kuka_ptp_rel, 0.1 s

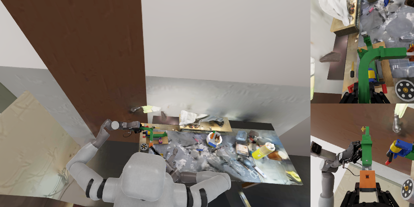R joints 38 51 -103 -109 122 -43 37, 340 -1 144, 64 74 21, 38 -7 -92, 31. L joints -41 51 40 -102 -17 18 -57, 473 89 198, 28 -76 -59, -93 -6 -37, 20. Camera -102 -39 1193, 65 4 -76, 8 -100 2

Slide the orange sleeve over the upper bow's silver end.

R: PTP_REL {A1 0.27, A2 0.06, A3 0.14, A4 -0.04, A5 0.15, A6 0.27, A7 -0.17}
R: GRIP(16.7)
L: GRIP(6.8)
